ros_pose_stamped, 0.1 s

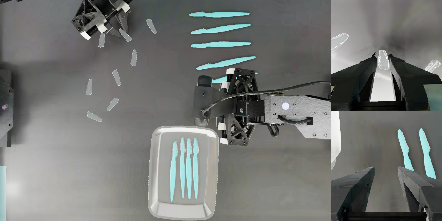R 10 -112 75, 5 33 -94, 100 -8 2, 22. L 191 120 17, -31 -26 -92, 66 -75 -2, 13. Camera -12 -9 870, 1 2 -100, 1 -100 -2
right_pose: {position: {x: 0.0102, y: -0.1119, z: 0.0752}, orientation: {x: -0.724, y: -0.668, z: -0.130, w: 0.107}}
right_gripper: {position: 0.0224}
left_pose: {position: {x: 0.1908, y: 0.1196, z: 0.0173}, orientation: {x: 0.914, y: 0.349, z: -0.195, w: 0.065}}
left_gripper: {position: 0.0126}

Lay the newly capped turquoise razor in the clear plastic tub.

right_pose: {position: {x: 0.0254, y: -0.1177, z: 0.0627}, orientation: {x: -0.687, y: -0.704, z: -0.124, w: 0.126}}
right_gripper: {position: 0.0234}
left_pose: {position: {x: 0.1648, y: 0.1025, z: 0.0381}, orientation: {x: 0.891, y: 0.406, z: -0.187, w: 0.084}}
left_gripper: {position: 0.0000}
